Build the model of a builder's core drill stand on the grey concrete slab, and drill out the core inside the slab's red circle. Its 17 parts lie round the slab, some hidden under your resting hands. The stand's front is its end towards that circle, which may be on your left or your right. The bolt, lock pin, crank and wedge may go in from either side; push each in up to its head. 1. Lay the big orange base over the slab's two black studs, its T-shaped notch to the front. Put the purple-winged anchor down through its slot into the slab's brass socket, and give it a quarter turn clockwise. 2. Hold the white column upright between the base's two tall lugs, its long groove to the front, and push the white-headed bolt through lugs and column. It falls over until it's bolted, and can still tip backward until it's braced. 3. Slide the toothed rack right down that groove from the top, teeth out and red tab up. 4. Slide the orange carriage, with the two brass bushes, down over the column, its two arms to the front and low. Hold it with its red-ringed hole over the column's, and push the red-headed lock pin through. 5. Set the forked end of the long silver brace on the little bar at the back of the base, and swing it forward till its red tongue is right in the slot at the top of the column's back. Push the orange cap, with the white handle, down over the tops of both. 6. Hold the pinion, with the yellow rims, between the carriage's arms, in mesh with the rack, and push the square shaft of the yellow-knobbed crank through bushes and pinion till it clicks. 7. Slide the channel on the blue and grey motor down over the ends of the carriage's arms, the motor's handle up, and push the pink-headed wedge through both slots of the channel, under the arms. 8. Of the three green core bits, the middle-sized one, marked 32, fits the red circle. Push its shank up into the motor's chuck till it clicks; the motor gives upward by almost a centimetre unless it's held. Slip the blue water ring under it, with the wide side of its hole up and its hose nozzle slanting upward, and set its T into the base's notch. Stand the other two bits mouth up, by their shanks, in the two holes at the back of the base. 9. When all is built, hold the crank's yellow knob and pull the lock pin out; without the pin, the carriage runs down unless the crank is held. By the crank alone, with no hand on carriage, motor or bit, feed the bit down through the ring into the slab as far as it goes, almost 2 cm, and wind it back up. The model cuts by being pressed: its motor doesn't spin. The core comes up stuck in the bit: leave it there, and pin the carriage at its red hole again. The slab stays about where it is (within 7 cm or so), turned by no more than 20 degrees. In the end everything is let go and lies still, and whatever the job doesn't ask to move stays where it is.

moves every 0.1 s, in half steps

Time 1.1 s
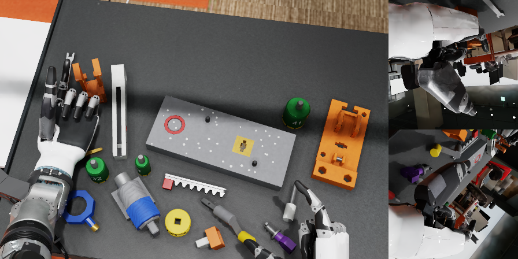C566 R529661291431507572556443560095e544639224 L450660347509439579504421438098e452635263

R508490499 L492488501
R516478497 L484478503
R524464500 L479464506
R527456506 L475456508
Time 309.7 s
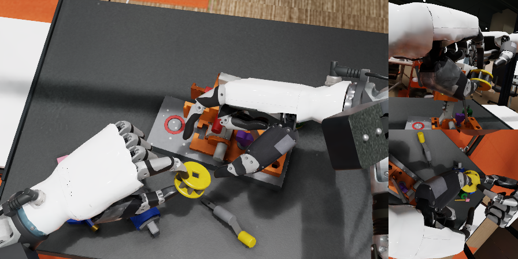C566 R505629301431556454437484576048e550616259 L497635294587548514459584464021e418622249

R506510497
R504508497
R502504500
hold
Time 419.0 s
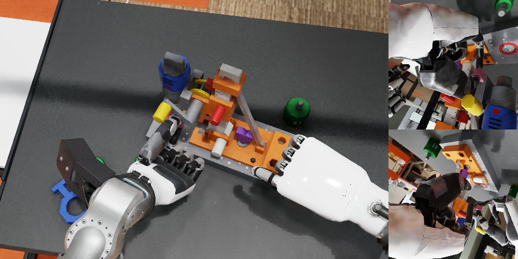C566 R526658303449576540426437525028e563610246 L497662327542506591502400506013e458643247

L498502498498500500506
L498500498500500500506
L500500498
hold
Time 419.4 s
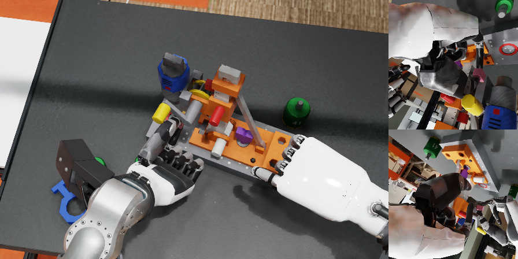C566 R526658303449576540426437525028e563610246 L496662326541506591502400506015e458643246

hold
hold
L497500492
L493500485
Re500500500 L494498489e496504488
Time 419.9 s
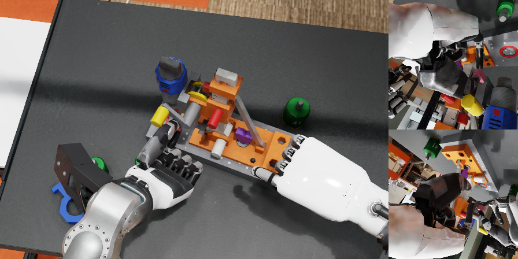C566 R526658303449576540426437525028e563610246 L496663325541506591501400506015e458644245

L494496489
L493498493
L492496489
L492496487
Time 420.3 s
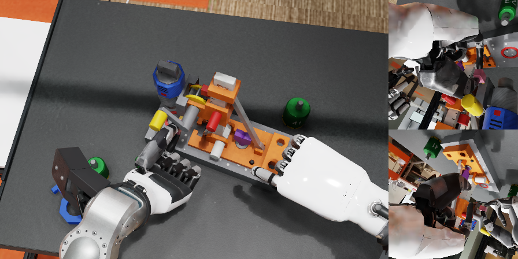C566 R526658303449576540426437525028e563610246 L495663323542506591501400506015e457644244

Re500500500 L492496489e494502491
L492496491
L492500489
L494502491
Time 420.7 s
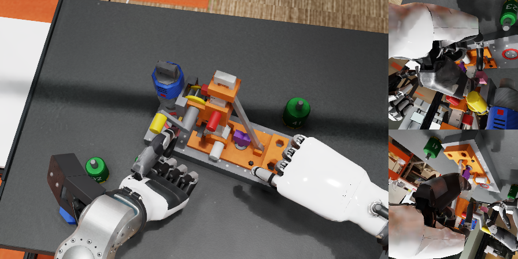C566 R526658303449576540426437525028e563610246 L494662321542506591501400506015e456644242

L497500496500500500482
L498500500500500502482
hold
hold
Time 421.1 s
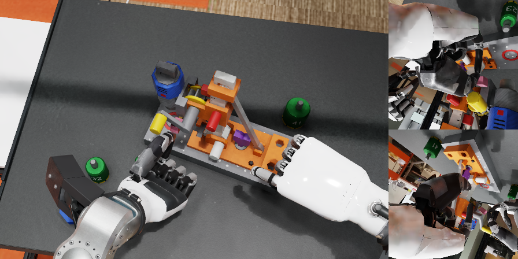C566 R526658303449576540426437525028e563610246 L494662321542506591501400506000e456644241

hold
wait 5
L499500496
L497500494
L494500491
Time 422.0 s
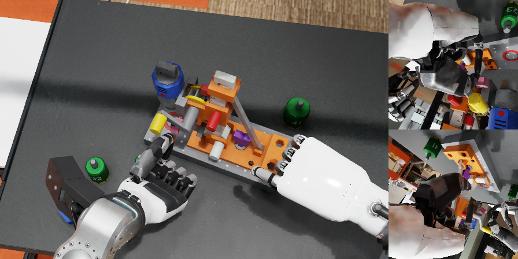C566 R526658303449576540426437525028e563610246 L494662320542506591502400506000e456644241

L494498489
L497498492
L499498496
hold
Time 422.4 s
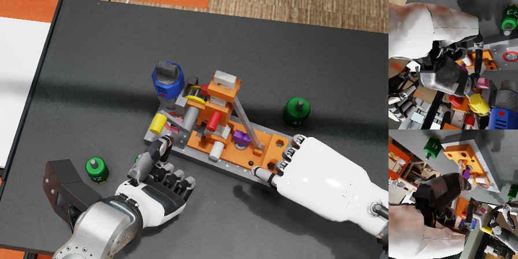C566 R526658303449576540426437525028e563610246 L493662319542506591501400506000e455645240

hold
L500500500505498495531
L500500502511498490531
L500500502516498487521
L501502504518498487506
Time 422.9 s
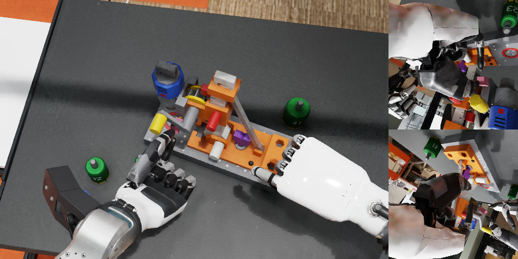C566 R526658303449576540426437525028e563610246 L493662320541497591496400499024e455645238

L502502502518496487500
L503500504518496487500
L502500502516498487500
Re500500500 L500500502511498492500e499500492
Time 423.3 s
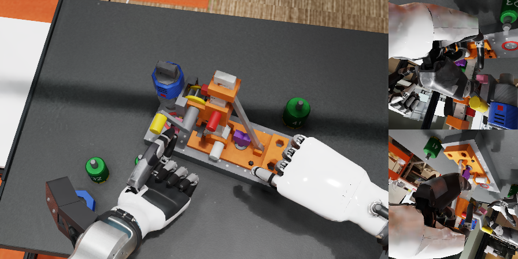C566 R526658303449576540426437525028e563610246 L494661320538485591488401488025e454645235

L502502500511498490500
L502502502512498488500
L502504502516498485500
Re500500500 L502504500511498490500e499500496
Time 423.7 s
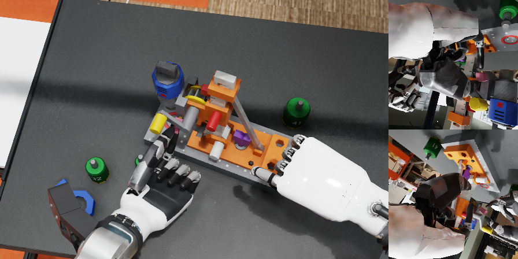C566 R526658303449576540426437525028e563610246 L494661321536475590483404480025e454645234

L500504502
L501502506
L504502510
L502502512
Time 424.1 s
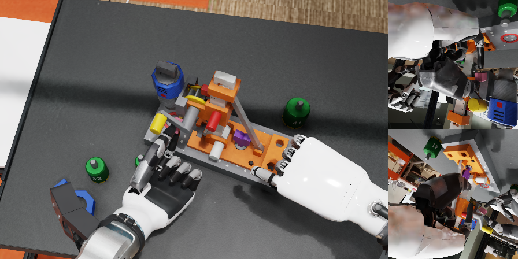C566 R526658303449576540426437525028e563610246 L494661322536473589482404479025e454645235

Re500500500 L499502508e503500508
L501502508
L500502510498496498500
L501502508
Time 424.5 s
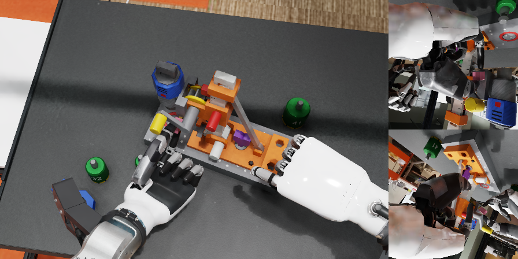C566 R526658303449576540426437525028e563610246 L495661324535473590482404479025e455645236

L501502504
hold
hold
hold
hold
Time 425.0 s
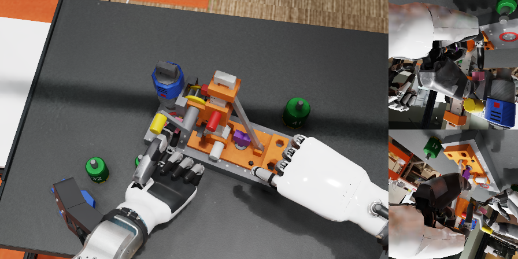C566 R526658303449576540426437525028e563610246 L495662324534474590482404479025e455645237

L502500502500502498500
L504500501
L506500501
L504502499498502500500
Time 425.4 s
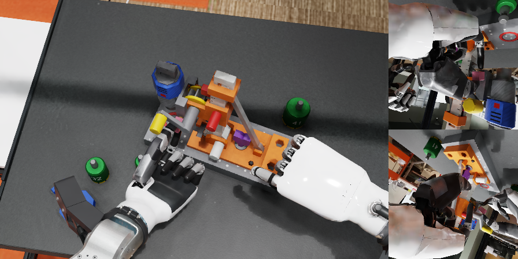C566 R526658303449576540426437525029e563610246 L495662324535474590482404480025e455645237

L502504500496502501500
L502504498494502503500
L499504496493500505500
L497504492491500506500
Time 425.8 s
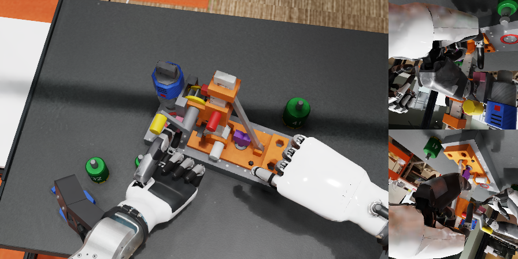C566 R526658303449576540426437525029e563610246 L495662324536478591483403483025e455645237

L497504492489500508500
L497506492489502508500
Re500500500 L497506494493502507500e494500501
L499506494491502508500
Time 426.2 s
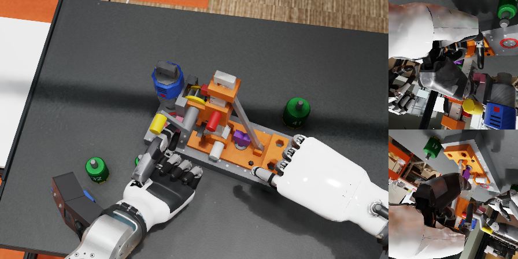C566 R526658303449576540426437525029e563610246 L495663323537484591487402488025e455645238

L499508492489500508500
L497510492487500510500
L499510492491500508500
L499508494495502505500
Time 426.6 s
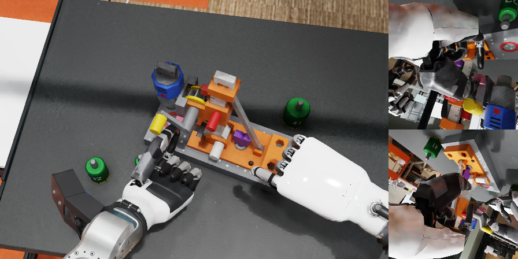C566 R526658303449576540426437525029e563610246 L494663323537489592490401492025e455645238

L499506496
L499506496
L500502498
hold
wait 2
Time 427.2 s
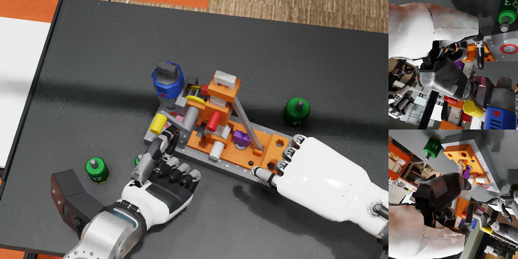C566 R526658303449576540426437525029e563610246 L494664322538491592491401494025e455645238

L500498498504500497491
L500494500507498493491
L500490502511498490500
L501488504513500490500
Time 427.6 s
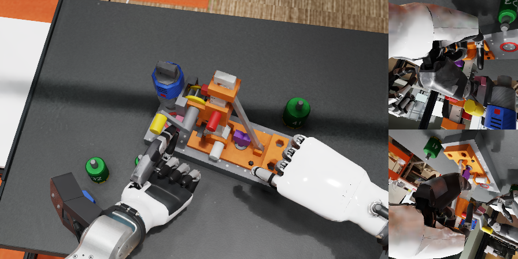C566 R526658303449576540426437525029e563610246 L494663322537486592488401490023e455645237

L500488502510500488500
L500488502510500488500
Re500500500 L501490504507498491500e501500496
L499496506505498495500
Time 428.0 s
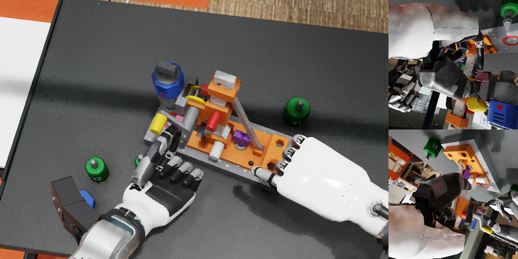C566 R526658303449576540426437525029e563610246 L495662322537480591484403485023e454645236

L499498508
L500498510
Re500500500 L500496510e503500508
L500496510
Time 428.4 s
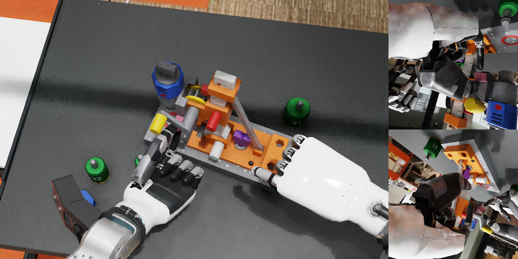C566 R526658303449576540426437525029e563610246 L495662323537479591483403485023e455645237

L502496510
Re500500500 L501496508e501500508
L501496508
L502496510
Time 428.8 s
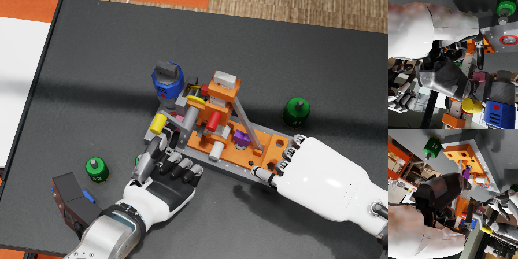C566 R526658303449576540426437525029e563610246 L495662324537479591484403484023e455645238

Re500500500 L501496508e503500508
L501498508
L501496506
L501496506
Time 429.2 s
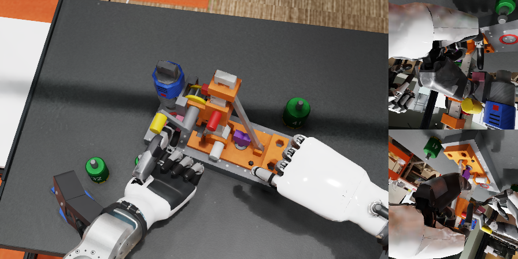C566 R526658303449576540426437525029e563610246 L495662325537479591484403484023e455645238

L501496504
L503496504
L503496504
L501494504
L501496504
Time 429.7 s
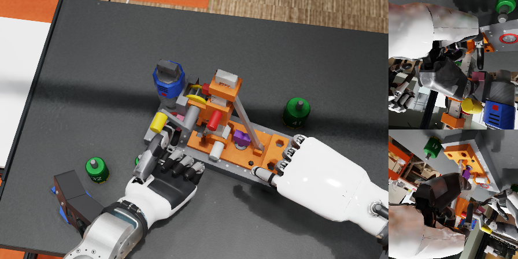C566 R526658303449576541426437525029e563610246 L495662325537479591483403484023e455645239

L500496502
hold
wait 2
L500498500500498498495
L500498500500498498495
